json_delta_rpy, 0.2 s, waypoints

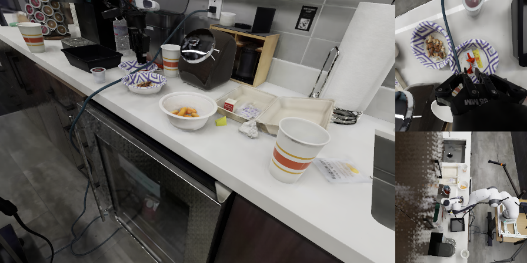R 701 -15 57, -5 -20 -98, 17 96 -21, 30. Camera 207 -687 304, 66 48 -58, 64 -76 10

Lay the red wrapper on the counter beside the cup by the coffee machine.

{"arm": {"position": {"x": -5.3, "y": 2.3, "z": -32.9}, "rotation": {"roll": 1.7, "pitch": -1.2, "yaw": -0.6}}}
